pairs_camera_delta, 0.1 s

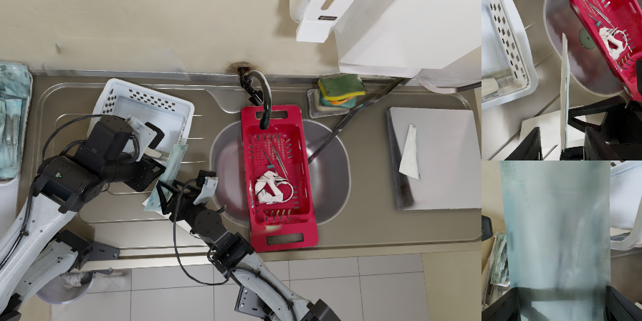R -175 60 820, -69 -63 35, 44 2 90, 57. L -193 12 761, 42 -2 91, 81 45 -37, 31. Camera 979, 18 -19 -97

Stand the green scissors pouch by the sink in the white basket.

R: position x=+0 y=+0 z=+0 grip=-6 | L: position x=+7 y=-1 z=+14 rotation rx=+0.2 ry=-0.1 rz=+0.4 grip=+1
